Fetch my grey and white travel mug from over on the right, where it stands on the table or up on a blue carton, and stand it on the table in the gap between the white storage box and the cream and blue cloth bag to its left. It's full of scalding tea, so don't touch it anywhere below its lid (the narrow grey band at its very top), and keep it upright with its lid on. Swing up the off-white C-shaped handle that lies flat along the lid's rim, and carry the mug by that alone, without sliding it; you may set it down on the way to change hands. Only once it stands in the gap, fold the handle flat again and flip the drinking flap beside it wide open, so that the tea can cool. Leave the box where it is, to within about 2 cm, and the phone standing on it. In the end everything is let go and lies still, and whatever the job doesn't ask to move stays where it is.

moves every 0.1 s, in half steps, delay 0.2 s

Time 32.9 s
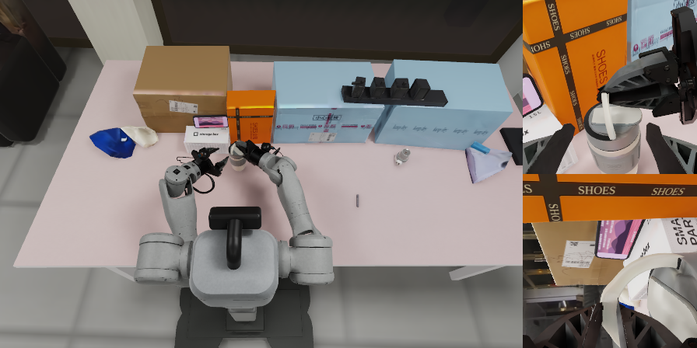C561 R477773442425520563515598487012e551767325 L467764424556539573577509437060e446771306

R494498500500498500509
R494498500
R494500500
R496502499
hold
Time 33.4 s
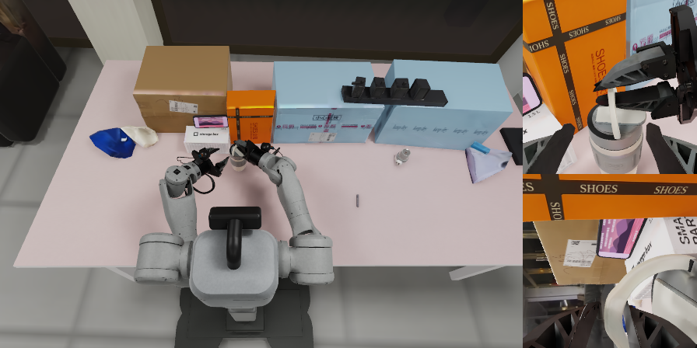C561 R476773442425519563515598488023e551767325 L467764424556539573577509437060e446771306

hold
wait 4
R523494480 L510504514500502500473
R546488462 L521508528500502500473
R563486455 L530510539502502501484
R561482454 L535512542
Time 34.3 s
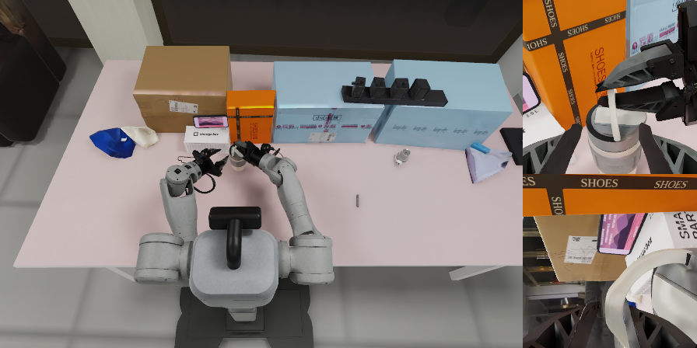C561 R481772437424520562515598487023e554767320 L469766428556540573576509436034e447771308

R559480454 L537514543
R559478454502502501540 L537514543
R555480459502502501540 L532512537
R547484465502500501540 L526508531
R539492470501500498527 L519506525
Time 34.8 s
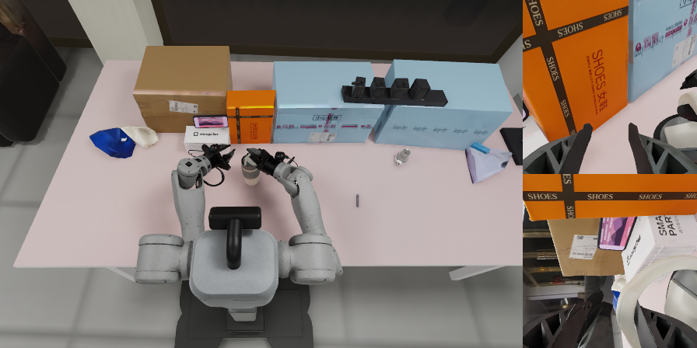C561 R493768427424519563514598488056e562767310 L477770436556539573576509436033e449770314

R524496483499502497515 L512502514e490498512
R521494488500502500505 L512500508e488500505
R521494486 L509502505
R521496486 L511502506
R517496486 L509500505
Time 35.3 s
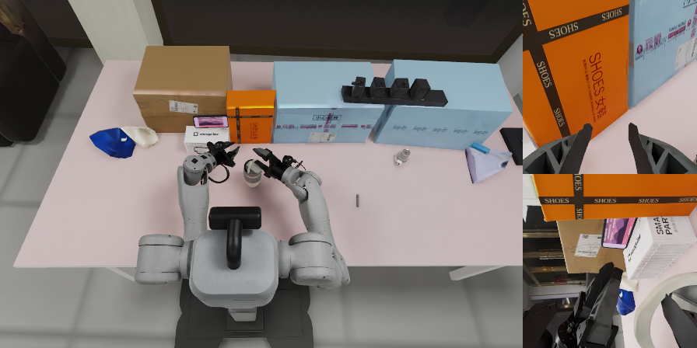C561 R500767422425519563514598488082e567766304 L480772440556539573576509436033e449769316

R514496490 L509500505
R513498492 L507500504
R513496492 L507500504
R513496492 L507498504
R513496492 L507498504e491500503
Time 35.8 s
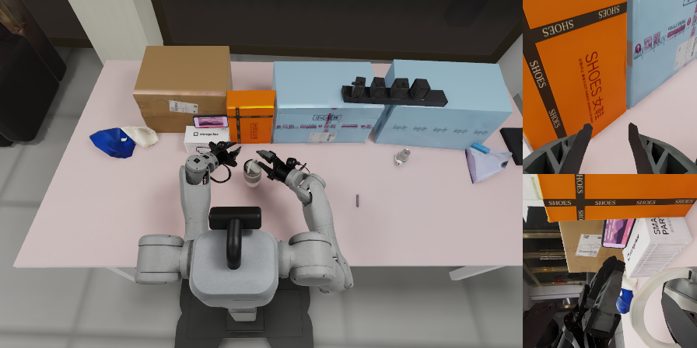C561 R503766420425519563514598487082e569766301 L482773441556539573576509436033e450769317

R508498494 L505498504501500498467e489500503
R505500497 L499500502500502500467
L499498502500500500480
hold
hold
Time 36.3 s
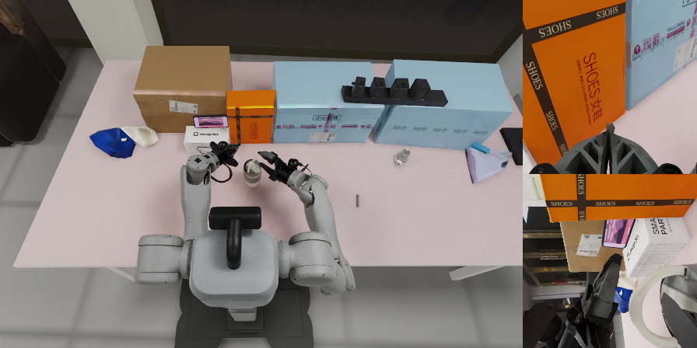C561 R504766419425519563514598488082e570765300 L482773441557539572576509436000e449769317

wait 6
R512498495 L497496491500500500540
R522496490 L493492483500500500540
R547494485500502500500 L487488467500498500540
R562492482500504500500 L481484454499496502525
R552496487 L485490460499498502512
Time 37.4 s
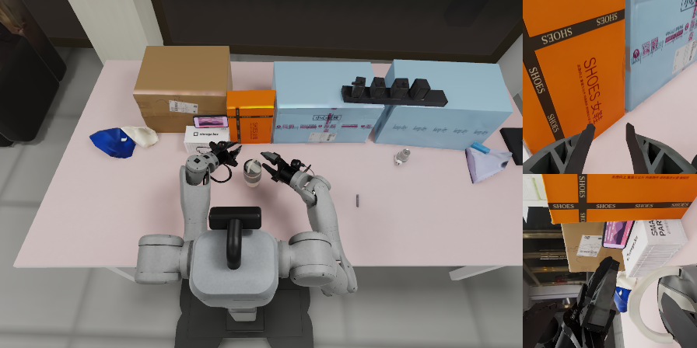C561 R508765417425518563514598488082e572764297 L481770438556538573577509436042e448770315

R554498494499510497500 L486488458500498500500
R563496499500516500500 L482484450
R567496500500516500500 L480482450497496501500
R542500501498510499500 L483492467
R535500503500508500500 L494500486
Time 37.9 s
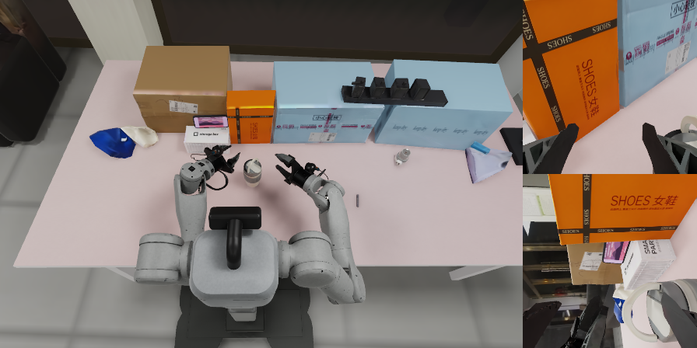C561 R524763415431519570513598487082e576761291 L477765427554539575578509438054e448771307

R535500503500508500500 L497506495
R535502501500510500500 L499504497
R529502501498508499500
R523500501500506500500
R518500502 L499504497
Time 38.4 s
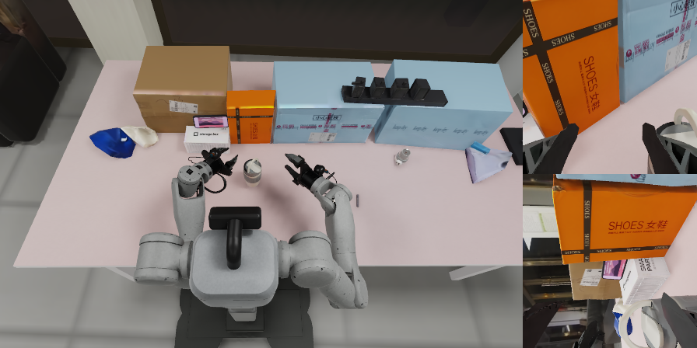C561 R532763415436519574513598486082e577760287 L476764426554539575579509439054e447771304

R516502501500504500500
R514502502497504501500
R514502502497504501500
R516502503500504500500
R514502502
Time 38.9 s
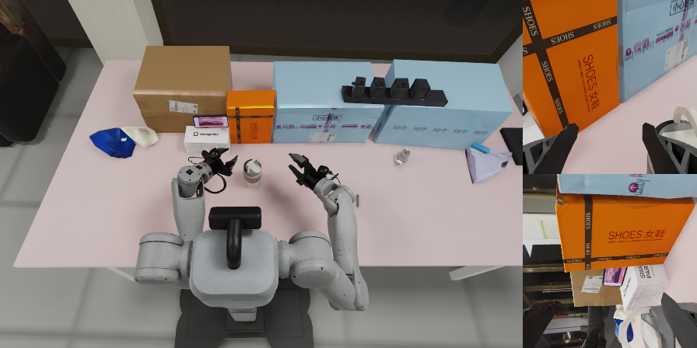C561 R535762415438519576512598485082e577759286 L476764425554539575579509439054e447771304

R508504501
R502504501
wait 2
L502496501503500499500e499500497
L504490501504498499500e489502494
L506484500508496501500e475502492
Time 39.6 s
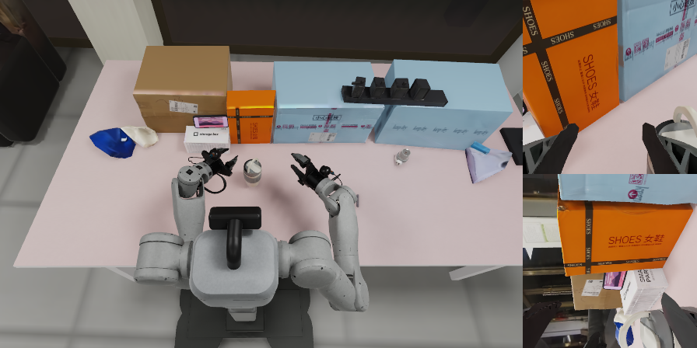C561 R537763416439519577512598485082e577759286 L477764425554538575579509439054e445772303

L514478496510498501500e464502489
L520478490508498501500e456502486
L526480485508496501500e449500484
L531488476506498500500e441498481
L534500465e439496481
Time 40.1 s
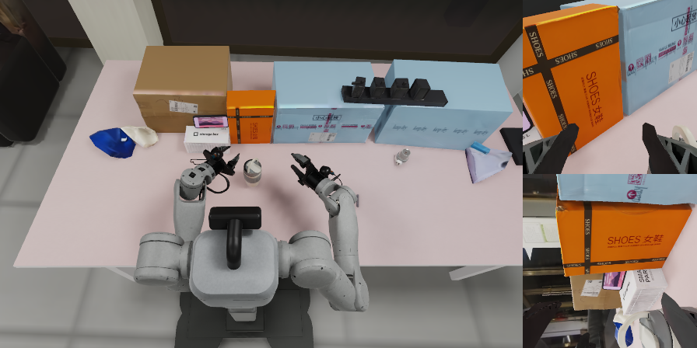C561 R537763416439519577512598485082e577759286 L480758425551532580581513443054e438772301

L532510458497498501500e439492481
L532520453494498500500e442490479
L530530451491500501500e445488482
L524534451491500503500e450488484
L519532454491502503500e458488487
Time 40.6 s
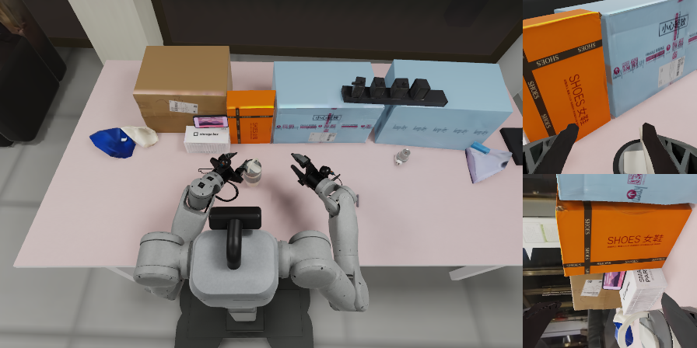C561 R537763416439519577512598485082e577759286 L487760415549533580583511445054e424770296

L513528464491502503500e469490490
L507518479495500503500e483494495
L503506490e492498498
L501502496
hold
